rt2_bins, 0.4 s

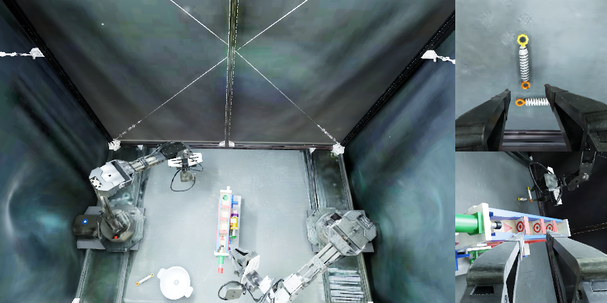R -116 -16 274, 69 62 -36, 56 -15 82, 22. L 285 191 62, 0 2 -100, -18 98 2, 35. Camera -219 19 1244, 45 -2 -89, 1 -100 2

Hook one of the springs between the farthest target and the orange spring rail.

0 128 128 128 128 128 128 168 128 128 115 126 129 129 114
